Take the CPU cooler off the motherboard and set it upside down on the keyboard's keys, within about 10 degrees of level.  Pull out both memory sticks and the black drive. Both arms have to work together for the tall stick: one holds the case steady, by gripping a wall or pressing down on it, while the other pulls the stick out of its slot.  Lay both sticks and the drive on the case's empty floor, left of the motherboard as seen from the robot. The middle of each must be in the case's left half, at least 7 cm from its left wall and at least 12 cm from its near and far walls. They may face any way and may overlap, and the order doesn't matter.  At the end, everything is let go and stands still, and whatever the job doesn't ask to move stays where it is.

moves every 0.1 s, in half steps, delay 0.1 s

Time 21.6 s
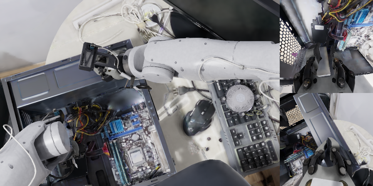C576 R469773336426567513518500598000e582690310 L458793275509599496595492531026e419680226

R501514502e486490498 L619512480511504520500
R504510501 L599524484507504511500
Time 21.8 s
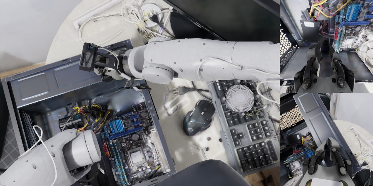C576 R468773336426566513518500598000e581689310 L469794273499600501595500531021e422683231

R506510500 L586532485
R508510500 L562536488501502498500e536526540
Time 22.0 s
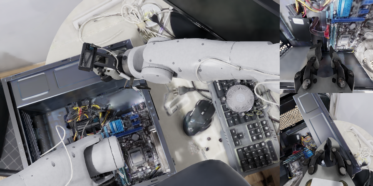C576 R468773337426566513518500598000e580689310 L479797272497600503595502530020e425688236

R508510500 L552538493501500496500e537514536
R508510500 L523524494
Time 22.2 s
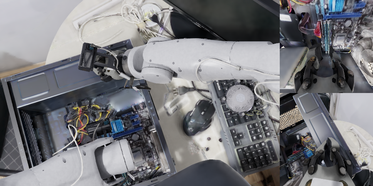C576 R468773337426566513518500598000e580689310 L485800271498600504595501530020e428691240

R506510500e494492498 L506508495
R506510500e494492498
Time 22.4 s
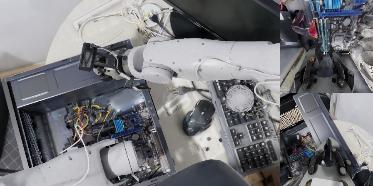C576 R468773337426566513518500598000e580689310 L487802271498600504595500530020e430692242

R506510500
R506510500
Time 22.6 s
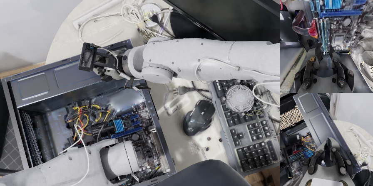C576 R468773337426566513518500598000e579688309 L487802271498600504595500530020e430692242

R506510500
R506510500
R506510500
R506510500
R506510500
R506510500
R506510500
R506510500
R506508500 L504516499
R506508500 L506530500
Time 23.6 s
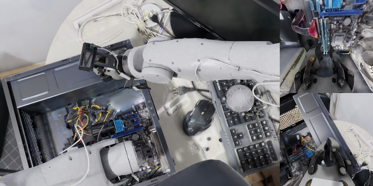C576 R468773337426566513518500598000e579688309 L487803271498600504595500530020e430692242

R506508500 L506538495e523502520
R506508500 L501538496e527492521
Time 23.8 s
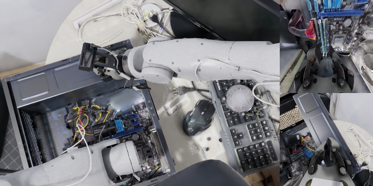C576 R468773337426566513518500598000e579688309 L488806271499600504595500530020e432694243

R506508500 L494522498501502502480
R506508500 L496510501502502501480
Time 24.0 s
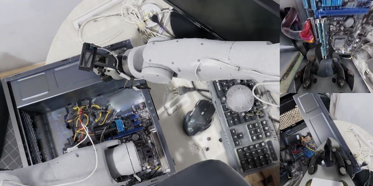C576 R468773337426566513518500598000e579688309 L488809271499600504595500530015e434693245

R506508500 L500504500501500498492e514484509
R506508500e494492498 L504502499e514484509
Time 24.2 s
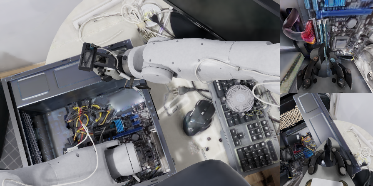C576 R468773337426566513518500598000e579687309 L487810271498600504595501530001e435693246

R506508500e492490498 L504498501
R506508500 L504494501
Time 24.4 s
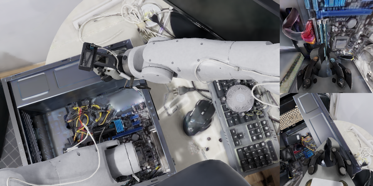C576 R468773337426566513518500598000e579687309 L487810271498600504595500530001e436691246

R506508500 L504490501e520470510
R506508500 L504486501e526460512
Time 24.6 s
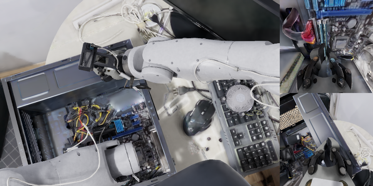C576 R468773337426566513518500598000e578686309 L487810271499600504595500530001e437690247

R506508500 L502484501
R506508500 L502486501
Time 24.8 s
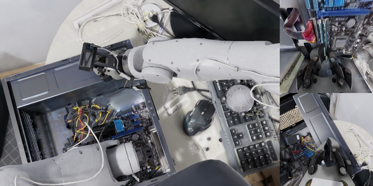C576 R468773337426566513518500598000e578686309 L487808271499600504595500530001e439686248

R506508500 L502488499
R506508500 L502486499e521470506
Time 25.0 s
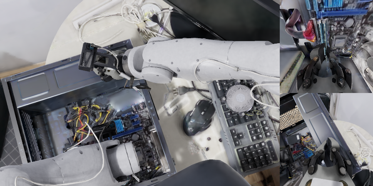C576 R468773337426566513518500598000e578686309 L487807271499600505595500530001e440685248

R506508500 L502472499e522454503
R506508500 L496458501
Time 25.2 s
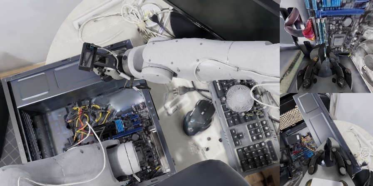C576 R468773337426566513518500598000e578686309 L488806271500600505595499530001e441682248

R506504500e493488496 L498452499
R506500500e495486496 L500450500
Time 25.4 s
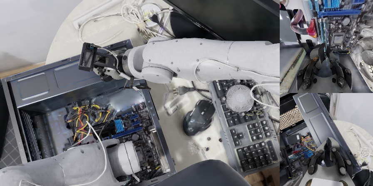C576 R468773337426566513518500598000e578686309 L488801271499600505595500530001e442677247

R504500499 L502470501e511466493
L502488501e513480500
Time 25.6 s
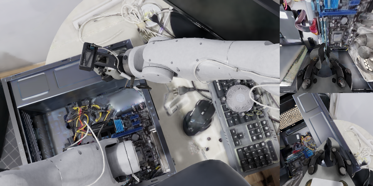C576 R469773337426566513518500598000e578685309 L488797271499600505595499530001e442674246

L499498496
L500500494
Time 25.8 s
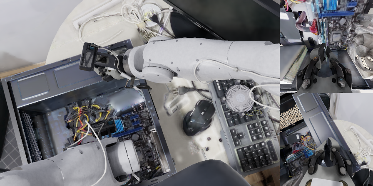C576 R469773337427567513518500598000e578685309 L488796271499600505595499530001e443672246

L499502496
L499500498
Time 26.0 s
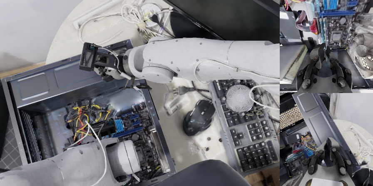C576 R469773337427567513518500598000e578685309 L488796271499600505595499530001e443672246

L501500498
hold
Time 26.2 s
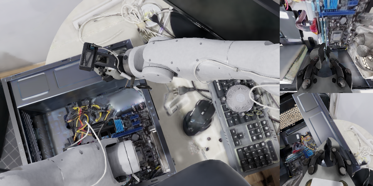C576 R469773337427567513518500598000e577685309 L488796271499600505595500530001e443672246

L475490501499502502500
L447480503499502504500
L410482506498496508500
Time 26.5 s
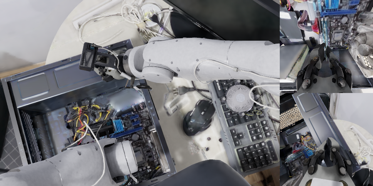C576 R469773337427567513518500598000e577685309 L485795270499600504596500529001e442670244

L392490504497492510500
L379500505497486510500
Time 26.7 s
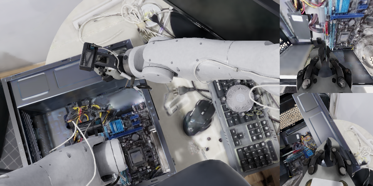C576 R469773337427567513518500598000e577685309 L475794271496600503595503530001e439667241

L377508504497484510500
L394526503499488510500
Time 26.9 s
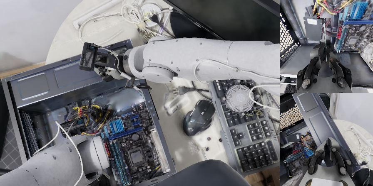C576 R469773337427567513518500598000e577685309 L463794271493600501594506534001e436666238

L413540505500492508500
L445554502498494501500
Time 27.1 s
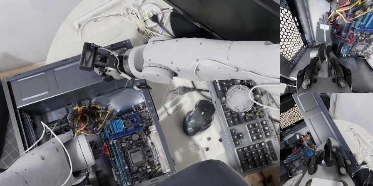C576 R469773337427567513518500598000e577685309 L453797272489599501592510537001e434667237

L464560501
L484550499
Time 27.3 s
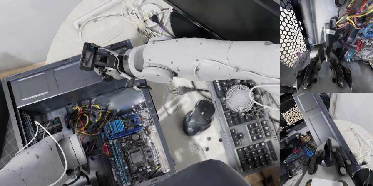C576 R469773337427567513518500598000e577685309 L448802272489599500592510539001e433671238

L492534498
L502518501499500502514
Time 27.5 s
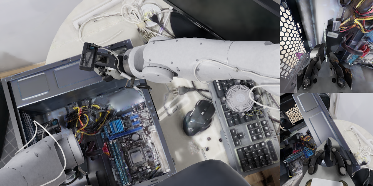C576 R469773337427567513518500598000e577685309 L447806272489599500592510539001e433674239

L504510501499500502511
L520504508500500500514
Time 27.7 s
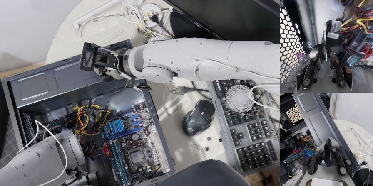C576 R469773337427567513518500598000e577685309 L447808272489599499592511539007e433676240

L534502512502500501507
L526502510502500501505
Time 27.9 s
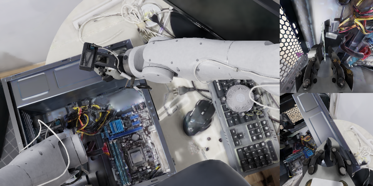C576 R469773337427567513518500598000e577685309 L449808273488599500591511539015e434676241

L510502501
hold
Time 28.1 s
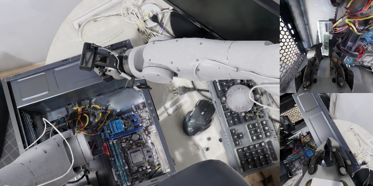C576 R469773337427567513518500598000e577685309 L451808273488599500592511539018e435677242

hold
hold
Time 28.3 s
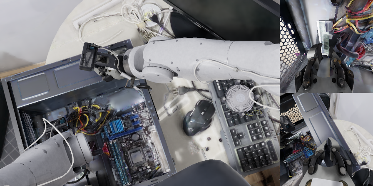C576 R469773337427567513518500598000e577685309 L451808273488599500592511539018e435676242

L504478499
L506454500
L529440502501504496500
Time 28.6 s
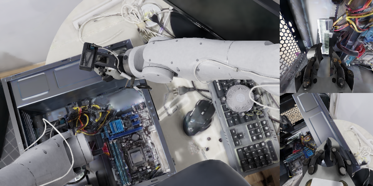C576 R469773337427567513518500598000e577685309 L452806273488599500591511539018e435675241

L550442501502506494500
L580460497502508492500
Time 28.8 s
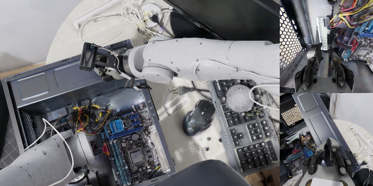C576 R469773337427567513518500598000e577685309 L455800273489599500592510538018e435670240

L597474496504510493500
L599490491503512490500
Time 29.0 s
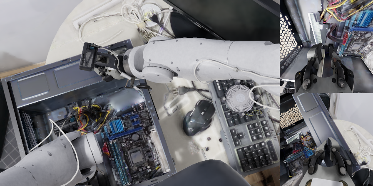C576 R469773337427567513518500598000e577685309 L463796273492600501593507535018e436668240

L591498490503510490500
L571518486502506494500
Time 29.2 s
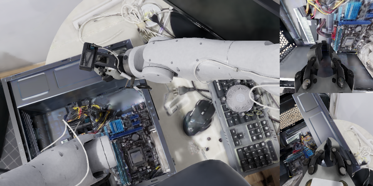C576 R469773337427567513518500598000e577685309 L473795272495600503595504532018e438669242

L559534485500504494500
L541542481499502496500
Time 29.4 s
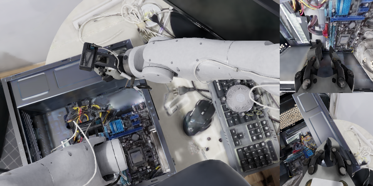C576 R469773337427567513518500598000e577685309 L480798271497600504595502530018e440671244

L533540487501502496500
L519524491
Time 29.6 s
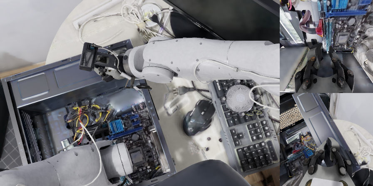C576 R469773337427567513518500598000e577685309 L484802269498600504596500529018e441675246

L507508498
Le508494502
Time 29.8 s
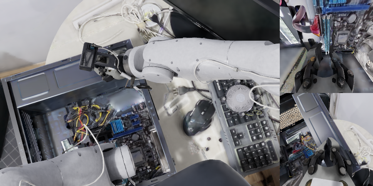C576 R469773337427567513518500598000e577685309 L485804268499600504596500529018e441677247

Le508494502
hold
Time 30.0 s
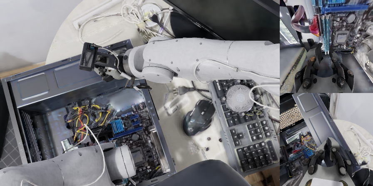C576 R469773337427567513518500598000e577685309 L486804268500600504596499529018e442677247

hold
hold
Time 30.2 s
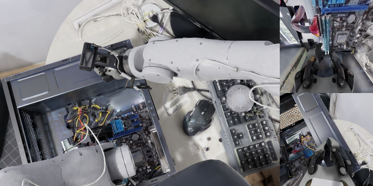C576 R469773337427567513518500598000e577685309 L485804268499600504596499529018e442677247

R500504500 L497510503
R500508500 L497522503
R500508500 L500528500500498500500
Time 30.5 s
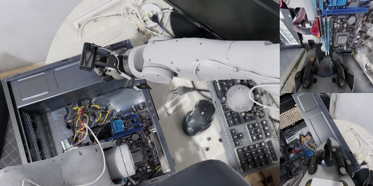C576 R469773337426566513518500598000e577685309 L485805269499600505596500529018e442678248

R502508501 L501528498
R502508501 L501528498
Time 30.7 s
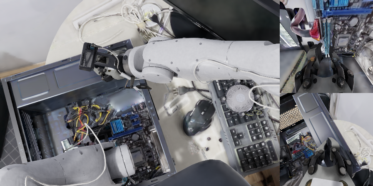C576 R469773337426566513518500598000e577685309 L485808269499600505595500530018e443680249

R502508501 L501528498
R502508501 L503520497498500499482
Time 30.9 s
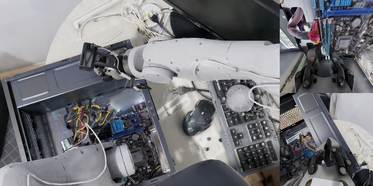C576 R469773337426566513518500598000e577685309 L485810270499600505595500530018e443682249

R504508501 L503510497498500499482
R504508501 L502504499500502500492
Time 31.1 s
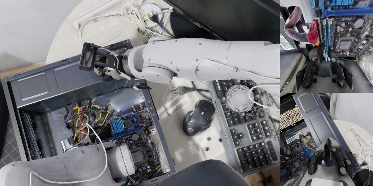C576 R469773337426566513518500598000e577685309 L484812269499600504595500530004e443683250

R504508501 L502504499
R504508501 L502498499
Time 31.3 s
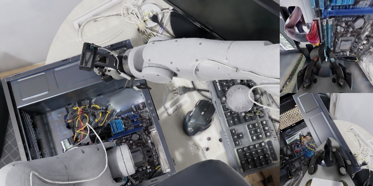C576 R469773337426566513518500598000e577685309 L484812269499600504595500530001e443683250

R504508501 L502494499
R504508501 L502490499
R504508501 L502488499
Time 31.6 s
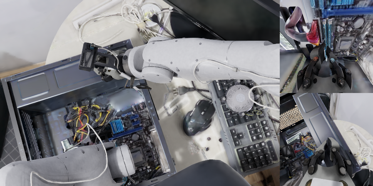C576 R469773337426566513518500598000e577685309 L484811269499600504595500530001e443683250

R504508501 L502486499
R504508501 L503488497
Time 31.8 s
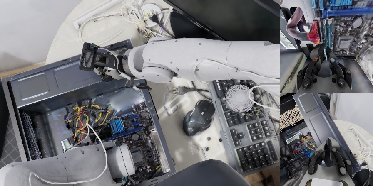C576 R469773337426566513518500598000e577685309 L484810269499600505596500530001e443682249

R504508501 L503486497
R504508501e492494498 L502482499
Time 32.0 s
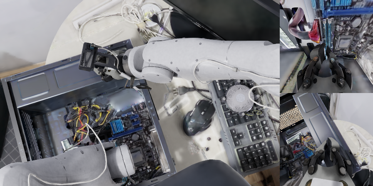C576 R469773337426566513518500598000e577685309 L484809269499600505595500530001e443681249

R504508501e492494498 L502464499
R504508501 L504450499
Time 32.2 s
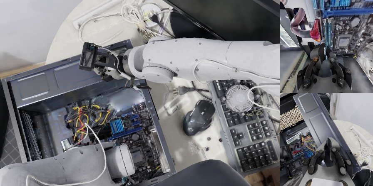C576 R468773337426566513518501598000e577684308 L484807269499600504595500530001e443679248

R504504501 L504444499
R504500501 L504446499
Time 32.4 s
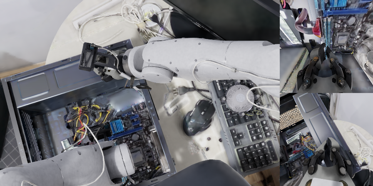C576 R468773337426566513518500598000e576684308 L484802269499600504595500530001e442675247

R504500501 L502468499e507468490
L504488501e511484499
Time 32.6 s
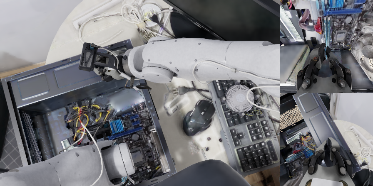C576 R469773336426566513518500598000e576684308 L485797269499600505595500530001e442671245

hold
L501500496
